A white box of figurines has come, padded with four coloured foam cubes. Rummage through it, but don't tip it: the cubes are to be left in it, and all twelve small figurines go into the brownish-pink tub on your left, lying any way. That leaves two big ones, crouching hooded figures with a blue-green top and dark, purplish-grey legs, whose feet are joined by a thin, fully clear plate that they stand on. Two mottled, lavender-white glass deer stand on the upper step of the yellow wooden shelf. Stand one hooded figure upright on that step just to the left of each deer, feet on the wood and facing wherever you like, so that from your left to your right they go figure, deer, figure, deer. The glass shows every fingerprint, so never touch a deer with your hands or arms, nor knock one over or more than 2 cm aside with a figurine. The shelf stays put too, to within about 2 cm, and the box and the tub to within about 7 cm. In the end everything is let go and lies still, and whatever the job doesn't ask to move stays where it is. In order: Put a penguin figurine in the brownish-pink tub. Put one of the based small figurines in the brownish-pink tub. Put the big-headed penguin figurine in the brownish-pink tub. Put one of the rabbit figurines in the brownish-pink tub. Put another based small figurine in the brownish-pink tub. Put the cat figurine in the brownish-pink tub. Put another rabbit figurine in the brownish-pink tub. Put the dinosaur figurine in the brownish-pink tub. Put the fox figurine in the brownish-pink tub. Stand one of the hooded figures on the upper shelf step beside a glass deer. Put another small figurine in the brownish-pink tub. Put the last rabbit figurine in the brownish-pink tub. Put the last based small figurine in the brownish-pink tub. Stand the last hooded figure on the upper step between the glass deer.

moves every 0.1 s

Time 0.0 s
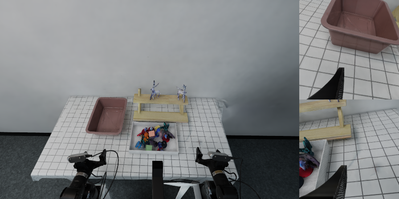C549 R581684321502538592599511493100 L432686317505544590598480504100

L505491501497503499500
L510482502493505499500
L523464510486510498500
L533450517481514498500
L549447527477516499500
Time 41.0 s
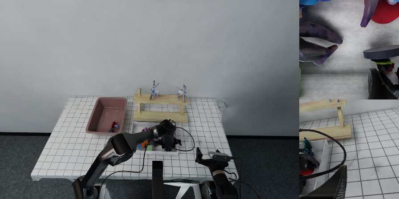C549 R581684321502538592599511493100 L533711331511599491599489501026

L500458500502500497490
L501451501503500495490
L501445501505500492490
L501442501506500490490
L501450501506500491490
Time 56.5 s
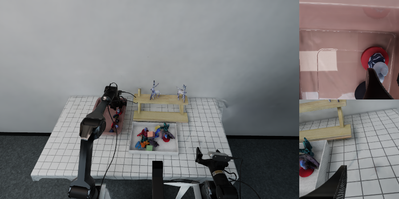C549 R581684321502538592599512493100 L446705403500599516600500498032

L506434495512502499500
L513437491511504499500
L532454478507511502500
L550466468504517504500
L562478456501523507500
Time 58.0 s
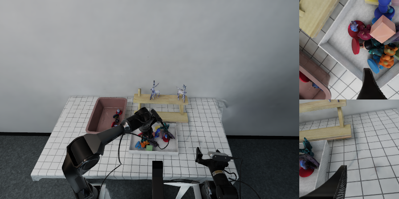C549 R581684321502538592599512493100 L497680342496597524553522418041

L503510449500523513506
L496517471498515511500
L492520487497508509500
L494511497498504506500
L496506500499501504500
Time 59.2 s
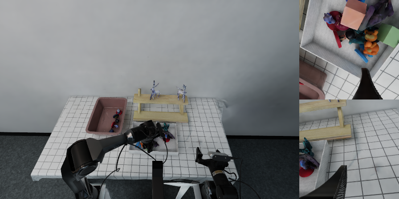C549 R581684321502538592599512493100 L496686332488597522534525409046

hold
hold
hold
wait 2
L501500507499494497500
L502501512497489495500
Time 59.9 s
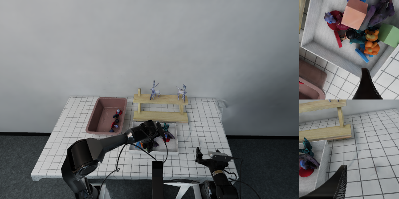C549 R581684321502538592599512493100 L496686333488597522536525410046

L503502525494476490500
L504503535492466485500
L503502546490458481495
L501501552489454479495
L497502554489455478495
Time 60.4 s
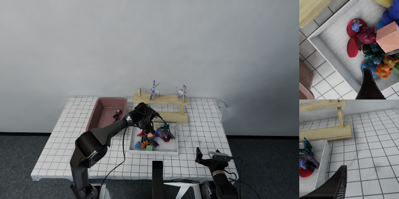C549 R581684321502538592599512493100 L496687349499599511575508434041

L495503554489457479500
L497509540492468484500
L500513527494478489500
L503510512496489494500
L506504505499496496500
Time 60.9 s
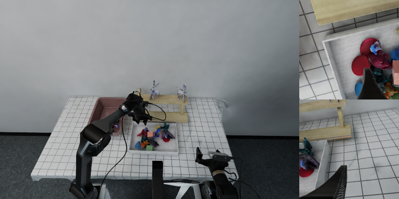C549 R581684321502538592599512493100 L493692364513599502596488473039

L506499503501499496500
L505497503501499497500
L505497502501499497500
L505497502
L504498501
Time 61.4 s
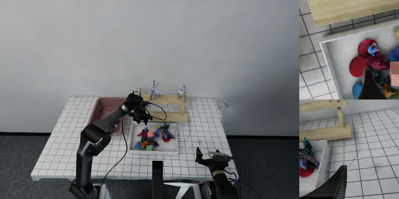C549 R581684321502538592599512493100 L494692364515599502595486474039

L503498501
L502499501
hold
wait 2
L501505501500497503500
L502511501500493506500
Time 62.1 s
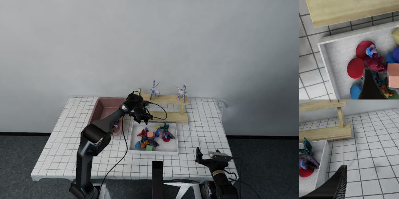C549 R581684321502538592599512493100 L495692365516599503596486476039

L505523503502486511500
L507534503504481516500
L507539504505481516500
L506541506506484514500
L502534506505490508500
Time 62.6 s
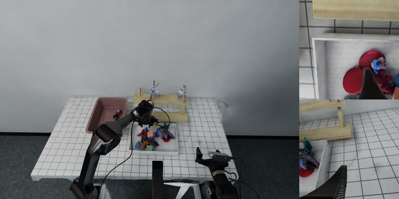C549 R581684321502538592599512493100 L498705366496600509600504499039

L499528506503496504500
L497523505
L496521502
L496516501
L496510500
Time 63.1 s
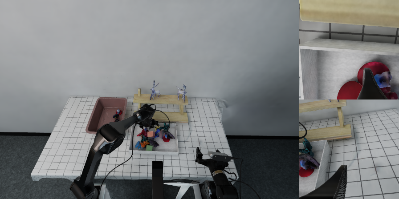C549 R581684321502538592599512493100 L498712367496599511600504501039

L495506500
L495505500
L495505500
L496504499
L496504499500500502461
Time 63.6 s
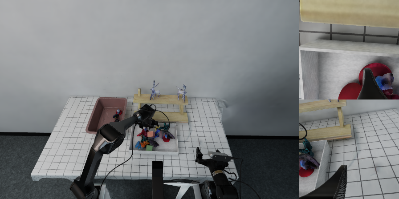C549 R581684321502538592599512493100 L498713367495599511600505500032

L497503499500500502461
L498502499500500501476
L499501500500500501487
L499501500500500501487
L499501500500500500487
L499494502
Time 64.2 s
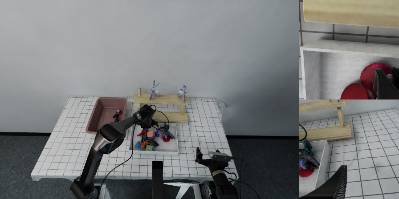C549 R581684321502538592599512493100 L497713368494599511600506501014

L500486504
L500477506
L501469508
L500461506502500498490
L500456504504500496490
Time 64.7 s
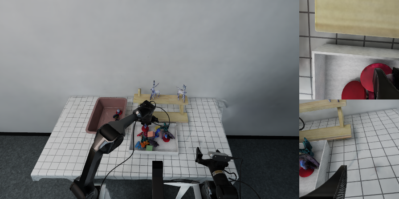C549 R581684321502538592599512493100 L497705371494599513600506501014

L501448501507501494490
L502440501510501492490
L502447500509501493490
L501459499507500495490
L499476498503500497490
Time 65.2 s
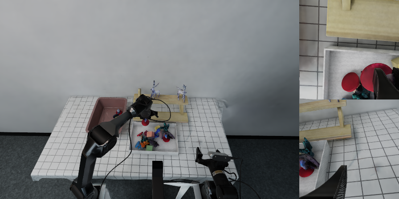C549 R581684321502538592599512493100 L497688372501597523600498502014

L499486497
L500491497
L500492497
L500492497
L500492498
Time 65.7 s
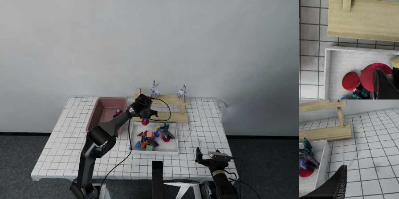C549 R581684321502538592599512493100 L497687372501597524600498502014

L500493498
L501495498
L501497499
hold
hold
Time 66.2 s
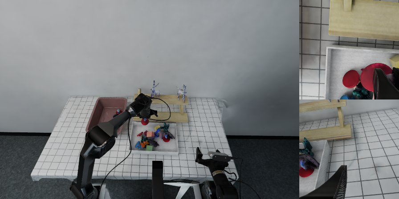C549 R581684321502538592599512493100 L497686371502597524600498502014

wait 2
L492498505501505501490
L484496510501509503490
L465494518501517505490
L449493525501523508490
L435494527501530510490
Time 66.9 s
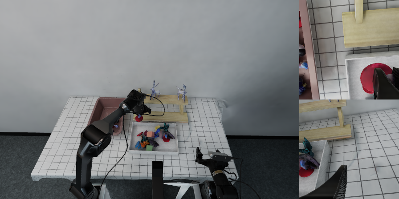C549 R581684321502538592599512493100 L485683377501597524598503482014

L428496526500534511490
L425501521499537512490
L425504518498538512490
L425507513497538511490
L425509510497538510490
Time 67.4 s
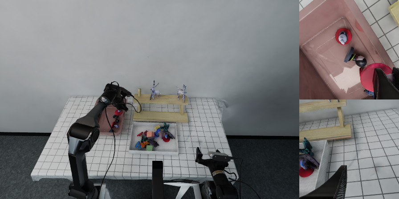C549 R581684321502538592599512493100 L453683385499598520576514437014

L432517505495535508490
L439525502493532507490
L459543500489522504490
L477560499486514503490
L493564498485507501490
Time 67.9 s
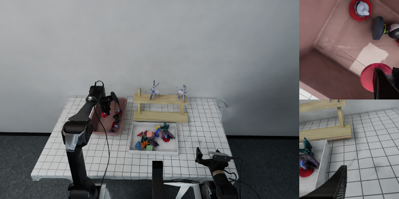C549 R581684321502538592599512493100 L432696386498600508549508413014

L499559499487503500490
L501545501493501500490
L501535501497500500490
L501521502
L501514501
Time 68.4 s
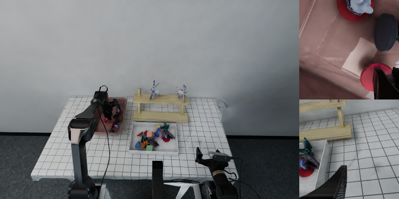C549 R581684321502538592599512493100 L432709386498600500548501412014

L501509500499500499515
L501508500499500499515
L501508500499500500511
L501508499
L501507500
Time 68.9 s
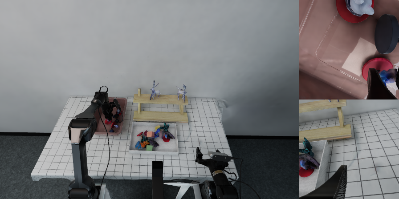C549 R581684321502538592599512493100 L432711386499600500548500412027

L500504500
L500502500
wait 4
L500491500
L499482500
L500461501505500500500
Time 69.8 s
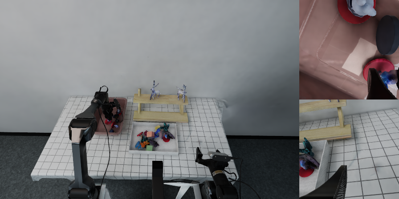C549 R581684321502538592599512493100 L432710386499600500548501412027

L500443501509500499500
L505434499513503498500
L511436495513506498500
L532455486508515495514
L551472480504524493514
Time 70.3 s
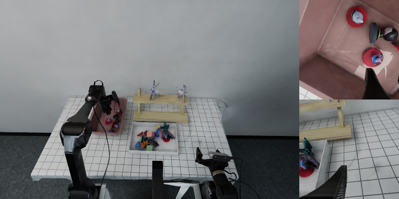C549 R581684321502538592599512493100 L437688385502599515540513409037

L568489471499534490521
L577499465496539489515
L578505460495541488516
L577509457495540488509
L567511457495537488505
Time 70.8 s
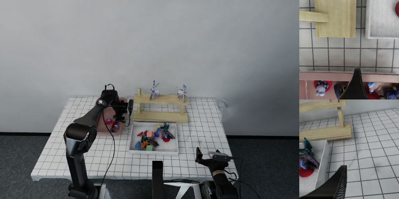C549 R581684321502538592599512493100 L467691372523597502490505401063

L559512458495533489500
L544509467496525491500
L532508475497518493500
L517505486498510496500
L508503492499504498500
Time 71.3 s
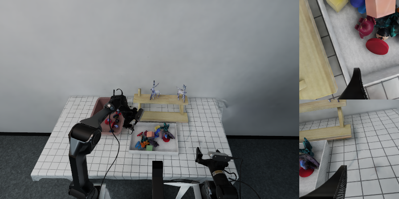C549 R581684321502538592599512493100 L481694361531595490462503408064

L504501497
L503500498
L503498498
L503499498
L503499498
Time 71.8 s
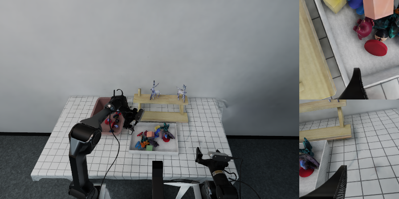C549 R581684321502538592599512493100 L481695361531594490462503408064

L502499499
hold
hold
hold
L504510497500500506500
L509520494500500512500
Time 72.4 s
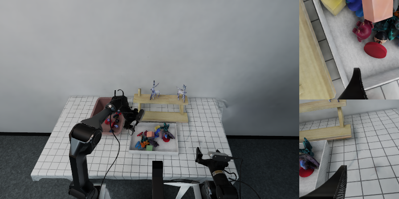C549 R581684321502538592599512493100 L483696360530595489461502408064

L515537490502499521500
L518550489505498527500
L513547494505498521500
L505540498504498512500
L499530501502498505500
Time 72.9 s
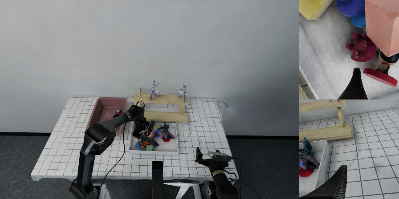C549 R581684321502538592599512493100 L490712355505600492461495408064

L496524503
L496515503
L496508503
L496504503501500501460
L496503503501500501460
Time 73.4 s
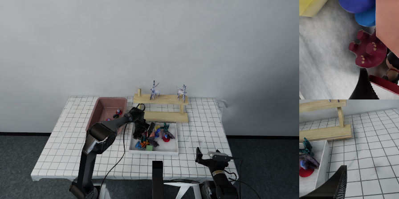C549 R581684321502538592599512493100 L489716355505600494462496407046

L496503502500500501460
L496502502500500501460
L496502502500500501460
L497502501500500501460
L498494501
L498487501
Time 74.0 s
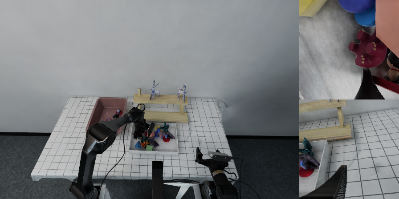C549 R581684321502538592599512493100 L489716356505600494462496408043

L497477502
L498468503
L499457502502500498490
L499451501504500497490
L500445500506500496490
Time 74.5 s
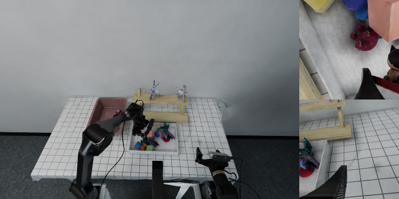C549 R581684321502538592599512493100 L488705357505600496462498408043

L500442500506500495490
L500450499505499496490
L500459499504499496490
L500474498502499497490
L500484498
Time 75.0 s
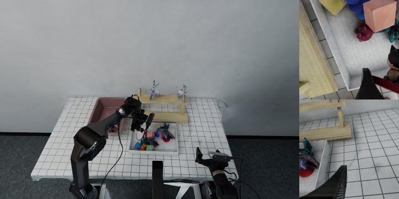C549 R581684321502538592599512493100 L488691357509600502462505408043

L501489498
L501490498
L501490498
L502490498
L502492499
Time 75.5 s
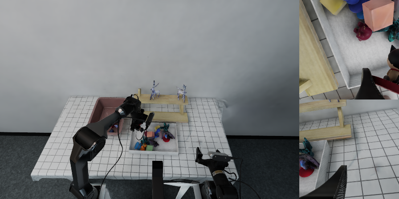C549 R581684321502538592599512493100 L488690357509600502462506408043

L502495499
L501497499
hold
hold
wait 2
L491500506501500501490
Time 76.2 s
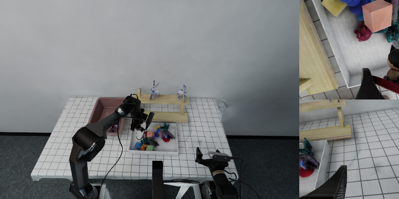C549 R581684321502538592599512493100 L488689357510599502462506408043

L483500511
L462500520502499502490
L446500526503499503490
L429500528503498504490
L420501527503498506490
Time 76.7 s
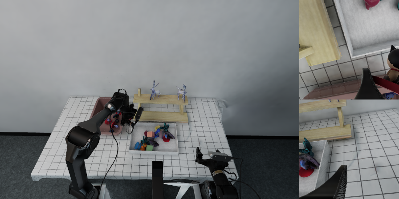C549 R581684321502538592599512493100 L470688366509599505467508406043

L414501522502499506490
L412501517502499507490
L411501508501499507490
L411502502501499507490
L422511497499500506490
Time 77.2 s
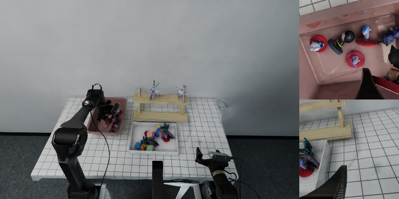C549 R581684321502538592599512493100 L434687371502600507472508404043

L433520495498500505490
L457539496496501503490
L475554498495502502490
L489561499495502502490
L495559499495502501490
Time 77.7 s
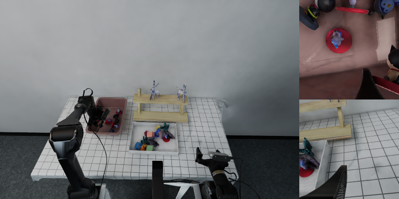C549 R581684321502538592599512493100 L420702369500600502474502404043

L497546500497502501490
L498537501
L498524500
L499515499
L499509498499502501515
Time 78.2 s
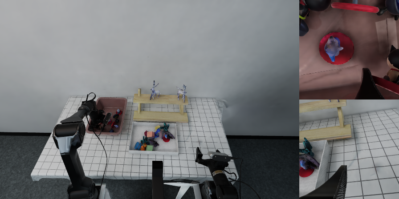C549 R581684321502538592599512493100 L420711370500600501474501404043

L499508498499502501515
L499508498499502501513
L499508498
L499507498
L499505498
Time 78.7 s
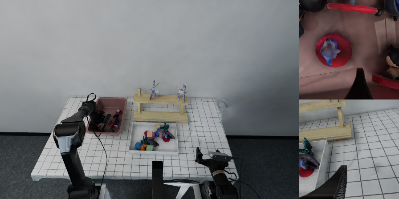C549 R581684321502538592599512493100 L420713369500600500473500404057

L499502499
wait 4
L500491500
L500482500
L500461503503500501500
L500442503505500501500
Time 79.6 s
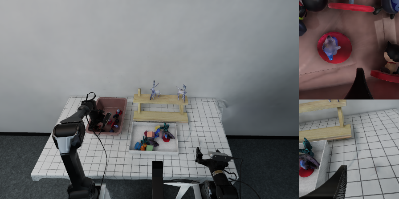C549 R581684321502538592599512493100 L419708369499600501472501404057

L505432501507500500500
L510430498508500499500
L529445493506499496500
L547458490504498492500
L567477484499497489500
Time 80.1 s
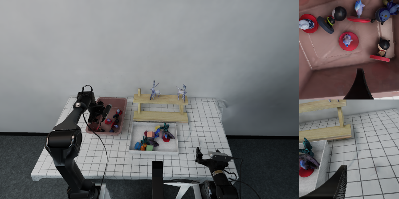C549 R581684321502538592599512493100 L428686369501599510472510405057

L578490480495496486500
L582501473491495486500
L582507468488494487500
L578510461486494489500
L575512457485494490500
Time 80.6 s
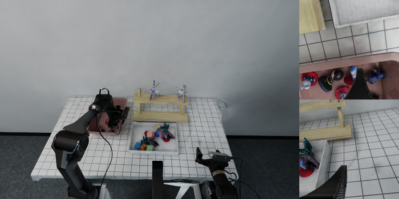C549 R581684321502538592599512493100 L459688359516599500477503403057

L566513456484494492500
L558512457484495494500
L543509465487495496500
L531506472489496498500
L517502482493497499500
